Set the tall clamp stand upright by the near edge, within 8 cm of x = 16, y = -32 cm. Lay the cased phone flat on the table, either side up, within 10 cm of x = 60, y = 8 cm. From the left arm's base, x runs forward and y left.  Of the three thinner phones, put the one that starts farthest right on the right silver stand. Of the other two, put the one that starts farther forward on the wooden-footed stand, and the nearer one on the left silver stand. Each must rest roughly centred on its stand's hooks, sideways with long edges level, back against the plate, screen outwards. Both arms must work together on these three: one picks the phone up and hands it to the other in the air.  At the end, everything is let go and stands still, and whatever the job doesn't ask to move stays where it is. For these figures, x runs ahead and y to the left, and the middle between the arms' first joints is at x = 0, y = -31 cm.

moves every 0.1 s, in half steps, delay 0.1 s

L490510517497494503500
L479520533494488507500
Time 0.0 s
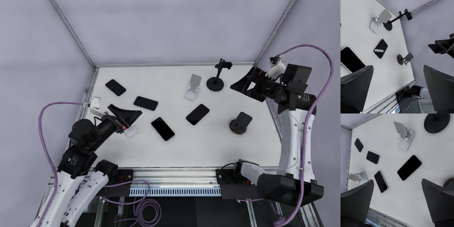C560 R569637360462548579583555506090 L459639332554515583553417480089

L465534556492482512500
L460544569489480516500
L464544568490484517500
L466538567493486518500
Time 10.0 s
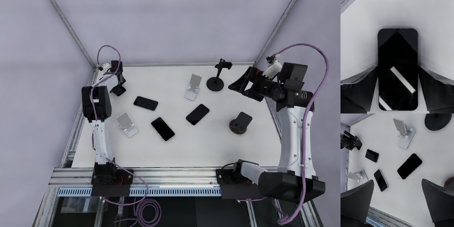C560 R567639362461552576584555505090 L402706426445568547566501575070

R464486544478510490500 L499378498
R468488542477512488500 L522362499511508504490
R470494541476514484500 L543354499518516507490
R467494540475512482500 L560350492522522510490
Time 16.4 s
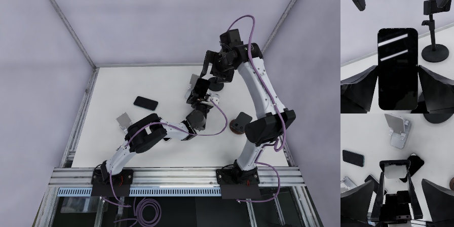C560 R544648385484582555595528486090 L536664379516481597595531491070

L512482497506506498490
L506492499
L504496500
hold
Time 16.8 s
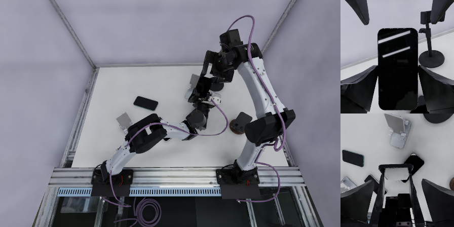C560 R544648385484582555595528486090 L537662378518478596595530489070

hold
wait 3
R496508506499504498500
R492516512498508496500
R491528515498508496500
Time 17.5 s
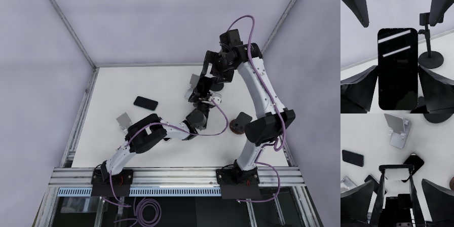C560 R544648385484582555595528486090 L537662378518478596595530489070

R490532517498508496500
R491526515501506497500
R494526516
R494528516
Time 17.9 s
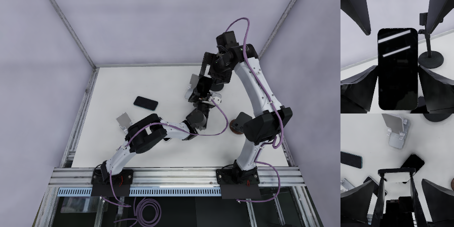C560 R543651386486583554595526484090 L537662378518478596595530489070

R493528514
R491528515
R493522514
R492520512
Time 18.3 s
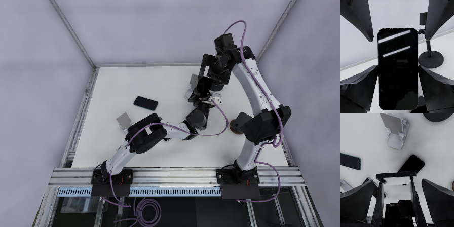C560 R542655387487584553595526483090 L537662378518478596595530489070

R494518511
R495518509
R495512509
R497506508
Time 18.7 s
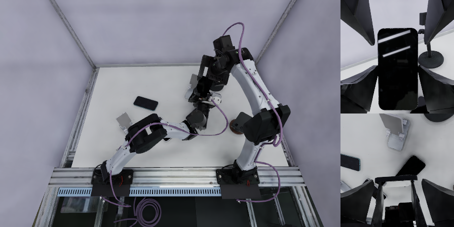C560 R542656388487583554595526483090 L537662378518478596595530489070

R496506506
R496506506
R496506506
R498506505
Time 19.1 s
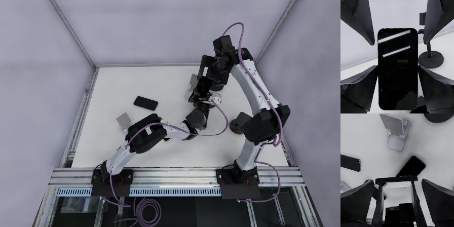C560 R542656388487583554595526483090 L537662378518478596595530489070

R499504503
hold
hold
hold
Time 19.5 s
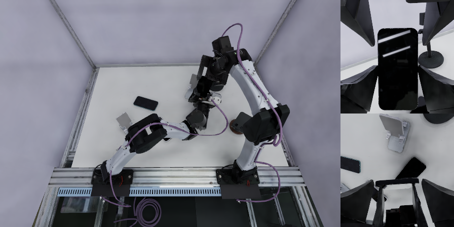C560 R541657389488583555595526482090 L537662378518478596595530489070

hold
hold
R499500498500500500460
R499500498500500500460
R499500498500500500460
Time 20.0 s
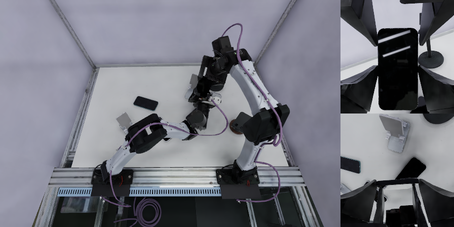C560 R541657389488583555595526482075 L537662378518478596595530489070

R502500499500500500460
R501500497500500500460
R502498499500500500460
hold
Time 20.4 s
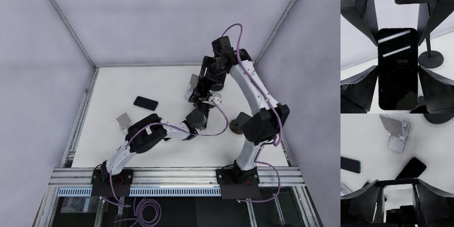C560 R541657389488583555595526482070 L537663378518478596595530489070

hold
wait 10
L498498501500500500521
L498498501500500500521
L498498501500500500520
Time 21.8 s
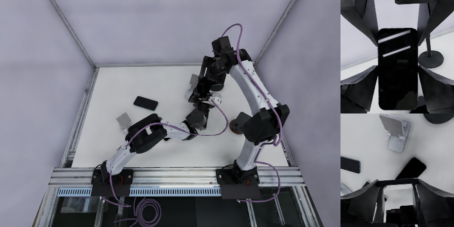C560 R541658389488583554595525482070 L537662378518478596595530489088

R499496503
R498494505
R496494506
R498494505
R498494505 L498494479
R498494505 L498488460
R498494505 L489482435496502500500
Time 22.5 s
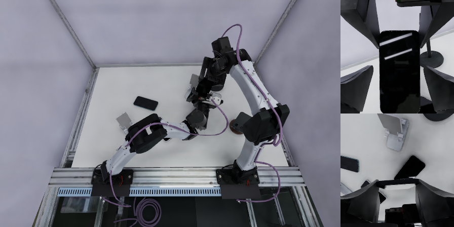C560 R542658388488584553595525482070 L538662378518478596595530489089

R498494505 L480476413490504498500
R499496503 L477476421489504496500
R505498496500498496490 L461486439479504492500
R512500488497498488490 L445510454466506491500
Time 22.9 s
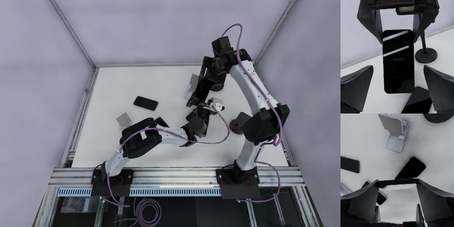C560 R541658389488583554595525482070 L536657366521480596595529485089

R525504476492496475490 L437538464456504493500
R535506465488492466490 L436546469451502493500
R542508456481490456490 L441552475450500491500
R546514450479488450490 L441570480448496496500
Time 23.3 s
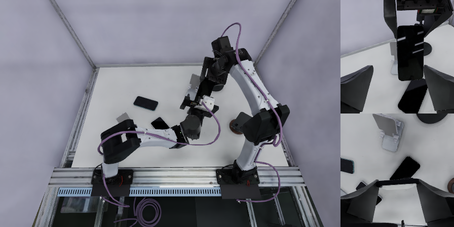C560 R544657387494584554597518483070 L528653360524493597596518478089

R551522447474486446490 L442580481447494499500
R555534446471486443490 L439582485447490499500
R559538444468484442490 L435580486449486498500
R560536446469484439490 L435574485449484498500
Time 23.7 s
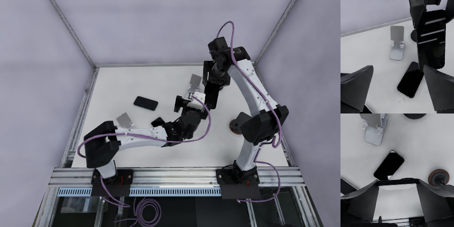C560 R550657382509587549599497488070 L521656358522512597597509477089

R560538446469482439490 L436564482450480495500
R561542445467482438490 L436550484451476493500
R564552442464482437490 L434542483454470489500
R567550438463480435490 L429542481455466491500
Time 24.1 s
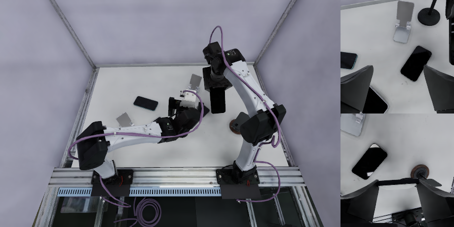C560 R555660377524587544597475497070 L514662356516532593598501483089

R568550440466480436490 L425544478456460493500
R568542440466478436490 L422544477456456495500
R567534443471478438490 L430540480463460496500
R567526447474476439490 L436544482470464500500
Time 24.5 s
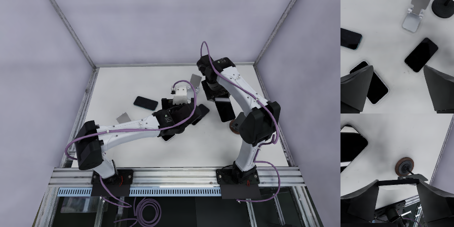C560 R562669370541585534588453511070 L507663354505548588600492499089

R565524448477476440490 L451548486476474506500
R564524451476474439490 L466542491484482509500
R565526453476474439490 L479534496491488508500
R562524458477474440490 L485528500494490507500
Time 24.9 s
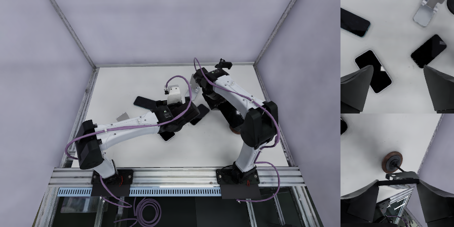C560 R568676364554578531575438525070 L502665352497556583599491510089

R553510466480480450490 L486524502494492507500
R549502472485482454490 L488522503497494508500
R544494475485482456490 L488520503497494508500
R544498470484482457490 L492512501498496505500
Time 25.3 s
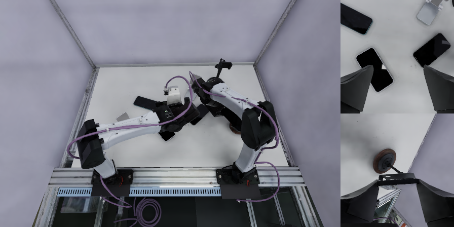C560 R572682361563571532562430534070 L501667352495558581599493512089

R540496472483484460490 L494504502
R537490475484486463490 L497496503
R537488475484488463490 L499494503
R536488473484488463490 L499496503
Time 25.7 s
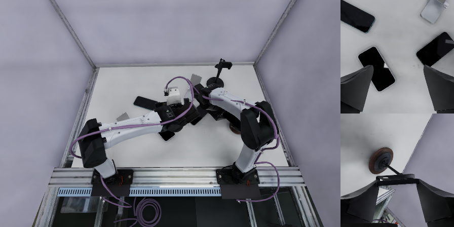C560 R574684359567567533555426539070 L500669352492559581599494513089

R536490472484488463490
R535488474483488466490
R532482478484490468490
R529478481487492471490
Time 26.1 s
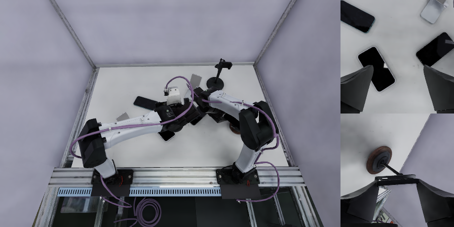C560 R576686358569564533550424542070 L500668352492559581599494513089

R527476482488492472490
R526478480486492473490
R525478478486494473490
R524478479488494477490
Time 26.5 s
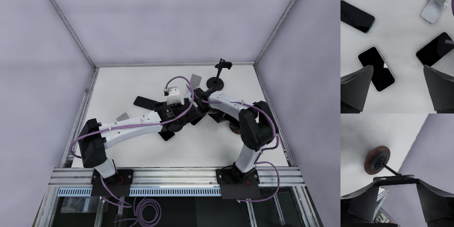C560 R577686358571561534546423544070 L500668352492559581599494513089

R521480482489496481490
R516486487492498486490
R509490492494500492490
R505494496
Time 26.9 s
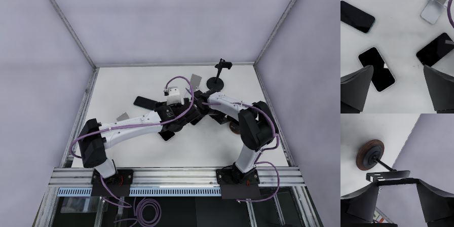C560 R579683356575557533539421548070 L500668352492558581599494514089

hold
hold
hold
R497502503
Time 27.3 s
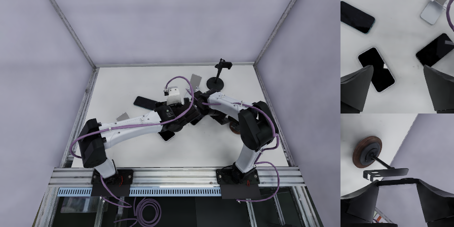C560 R580683355576556532537421549070 L500668352492558581599494514089

R497502503
R497502503
R497502503
R497502503
R497502503
R497502503
R503512507
R507522512
R509532516
R513542514
R514540507
R510544498494500496490
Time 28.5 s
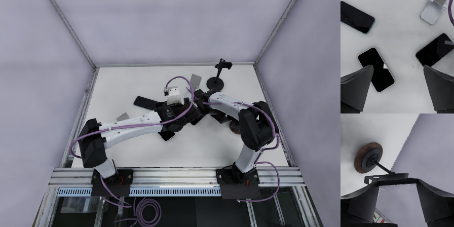C560 R580685358575557535540420545070 L500668352492558581599494514089

R503542492494500496490
R502542488494500496490
R501540487494500496490
R500538485494500496490
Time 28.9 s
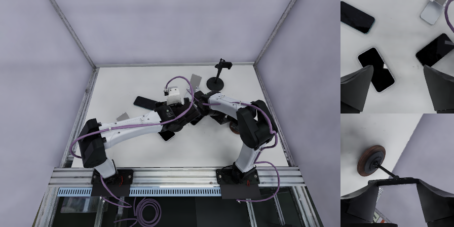C560 R580688358575557534539420546070 L500668352492558581599494514089

R496536485
R493536483
R496532486
R499528487
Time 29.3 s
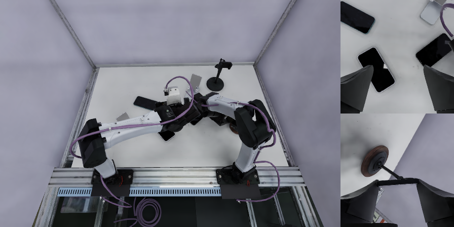C560 R579690357575556534539420547070 L500668352492558581599494514089

R502524488
R504522489
R504522489
R504522489
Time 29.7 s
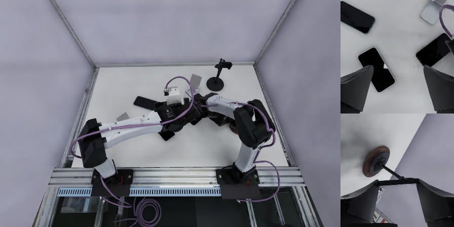C560 R579691357575556534539420546070 L500668352492558581599494514089

R502518490
R500512496
R497504499
hold
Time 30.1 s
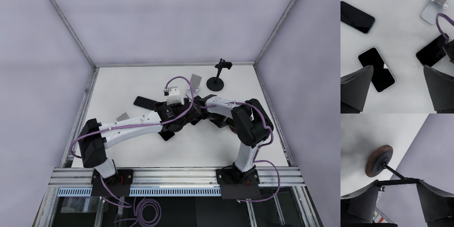C560 R580693355576556532538421548070 L500668352492558581599494514089

hold
hold
hold
R500500500500500500520
R500500500500500500520
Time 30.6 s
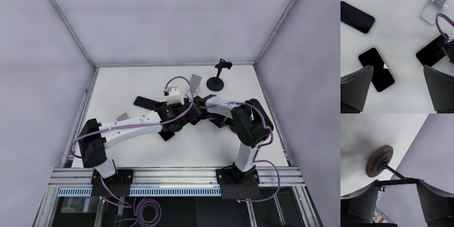C560 R580693356576556533538421548070 L500668352492558581599494514089

R500500500500500500519
hold
hold
hold
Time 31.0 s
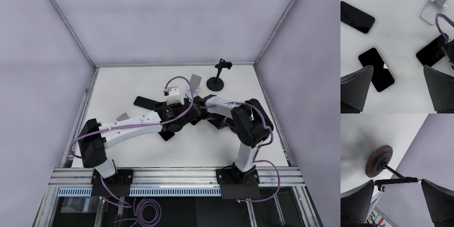C560 R580693356576556533538421548089 L500668352492558581599494514089

hold
R492496497 L488500483506500504500
R487492495 L478498468511502506500
R475484493 L460502448515498509500
R469478494 L455502437517496510500
R471478497502502506500 L466500447516494506500
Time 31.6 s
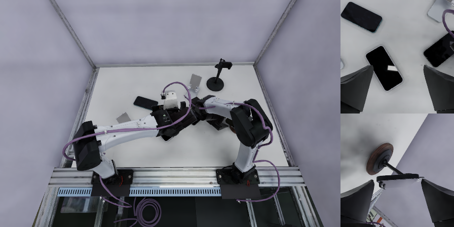C560 R578692354577555533536421549089 L495669348490555583599498513089

R459468496503506507500 L462530468503480503500
R446456491501508508500 L458556490492468497500
R442440501503516523500 L460576502482460495500
R448434505502524534500 L463592510476456495500
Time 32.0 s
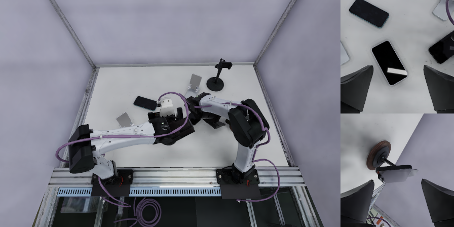C560 R570686356575555536537420547089 L490672343484553583598496521089

R474436511499532544500 L470590511474456496500
R491444515497536549500 L481580506475460493500
R505454517496536552500 L494558502478466490500
R509460520497532554500 L501544502483470490500
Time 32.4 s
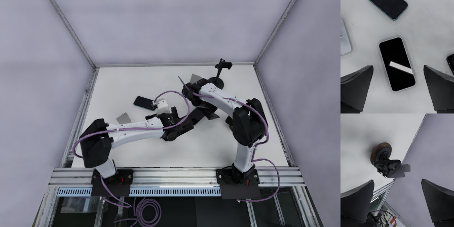C560 R566676360568566530555426538089 L485683346469560574592499539089

R506462524500528556500 L500538500485472491500
R502464530501524558500 L499538498484474494500
R501462537506518559500 L498538496485478496500
R499462544508516560500 L498534496486480497500
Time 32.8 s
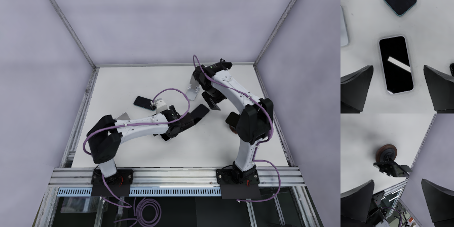C560 R569670365556580523576440525089 L485687348463564568587497550089

R498464551511512561500 L500530496488480498500
R496466556513508562500 L500528496488482498500
R495468563517506560500 L500526496489482500500
R492468569522504560500 L498524494489484500500
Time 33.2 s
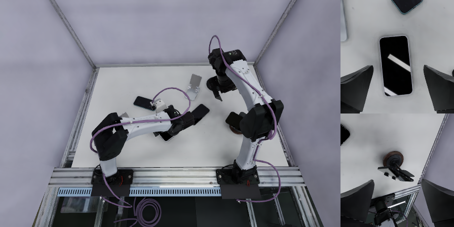C560 R572663372535590525591461512089 L484691349459566563582497556089

R488466579528500560500 L499522494489486500500
R486462589532498560500 L499522492489488500500
R486458600538496558500 L501518491492490501500
R485456611544494557500 L501516491492492501500
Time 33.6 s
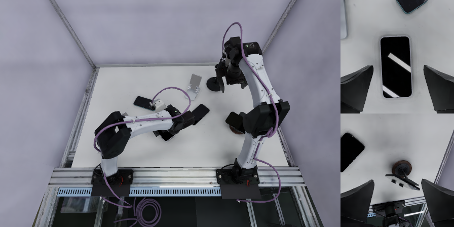C560 R574660380518593531598479505089 L484692350457566561580498560089

R485454617547490554500 L502512490492494501500
R485452622553488551500 L502512490492494501500
R483454601545488539500 L502512490492494501500
R484450605549486538500 L502512490492494501500
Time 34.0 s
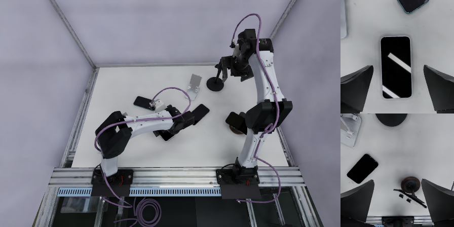C560 R575657394499588547600500501089 L484692350456567560579498561089

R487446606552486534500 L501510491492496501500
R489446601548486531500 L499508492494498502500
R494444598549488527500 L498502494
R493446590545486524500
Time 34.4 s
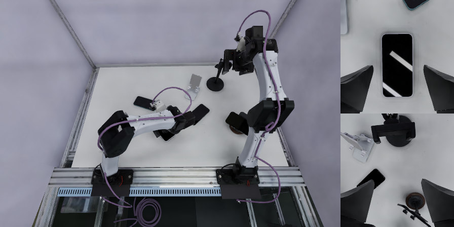C560 R575655402490582557599510503089 L484694349454568557578500562089

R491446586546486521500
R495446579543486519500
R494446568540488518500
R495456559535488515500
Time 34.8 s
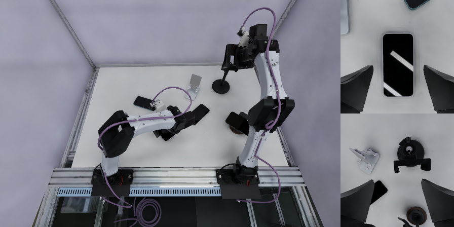C560 R575653410484573566599515507089 L484694349454568557578500563089

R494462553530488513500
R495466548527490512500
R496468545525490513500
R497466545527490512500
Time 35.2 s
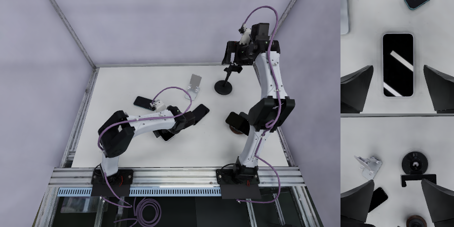C560 R575651415481568571598517509089 L484694349454568557578500563089

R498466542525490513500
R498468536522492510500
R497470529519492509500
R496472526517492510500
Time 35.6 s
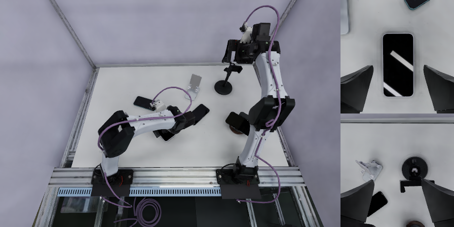C560 R576650417480565573598518511089 L484694349454568557578500563089

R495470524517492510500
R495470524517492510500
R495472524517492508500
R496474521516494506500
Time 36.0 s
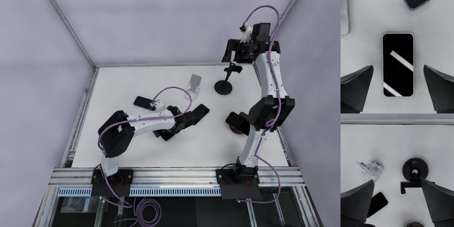C560 R575650418478563574597519512089 L484694349454568557578500563089

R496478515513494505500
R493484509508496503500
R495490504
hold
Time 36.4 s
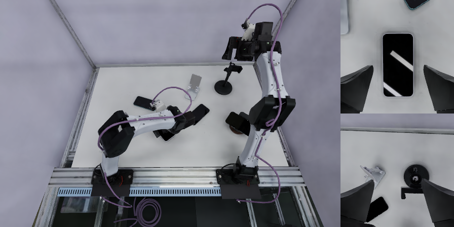C560 R575647421475558577597521515089 L484694349454568557578500563089

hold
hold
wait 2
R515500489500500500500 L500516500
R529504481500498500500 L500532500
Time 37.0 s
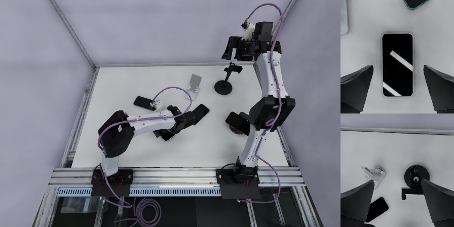C560 R575647421474558577596521516089 L484694349454568557578500563089

R552514469499496498500 L500542500
R567518458499494498500 L492548497
R551500461503492497500 L489538496
R523496473511490495500 L491530495
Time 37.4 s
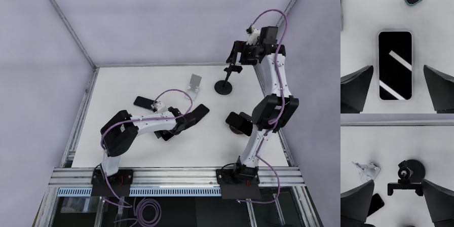C560 R583654418475562574596524513089 L485698349455568557578499563089

R496500485514488496500 L494524496
R483514490512488497500 L491524495
R484514498511490495500 L487524495
R487504501511492495500 L487520495
